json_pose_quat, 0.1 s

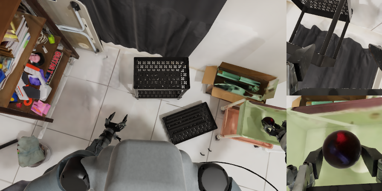R 240 -626 384, 59 1 -81, -13 -99 -11, 57. L 253 148 262, 80 -33 -50, 16 92 -35, 80. Camera 108 9 1445, 22 1 -98, 6 -100 0
{"right": {"position": [0.240, -0.626, 0.384], "rotation": [0.032, -0.948, 0.077, -0.309], "gripper": 0.057}, "left": {"position": [0.253, 0.148, 0.262], "rotation": [0.462, -0.009, 0.865, -0.195], "gripper": 0.080}}

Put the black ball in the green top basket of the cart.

{"right": {"position": [0.238, -0.630, 0.361], "rotation": [0.031, -0.947, 0.079, -0.309], "gripper": 0.017}, "left": {"rotation": [0.462, -0.009, 0.865, -0.194]}}
